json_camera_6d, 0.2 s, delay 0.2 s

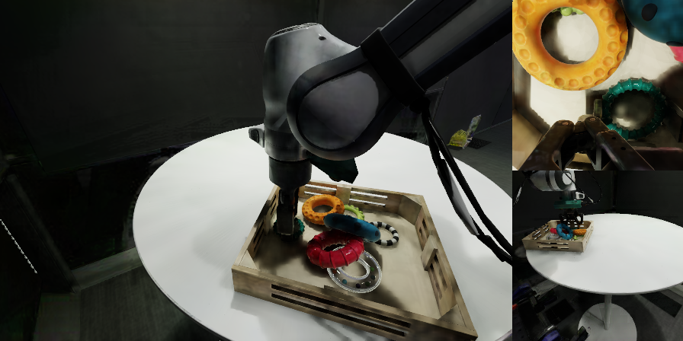R 66 113 498, 5 86 50, -23 50 -84, 62. Camera 357, -4 -87 -49
{"arm": {"position": [0.066, 0.113, 0.498], "rotation": [0.973, 0.073, -0.220, -0.226, 0.497, -0.838], "gripper": 0.062}}

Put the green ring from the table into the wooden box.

{"arm": {"position": [0.068, 0.110, 0.496], "rotation": [0.973, 0.078, -0.218, -0.228, 0.489, -0.842], "gripper": 0.022}}
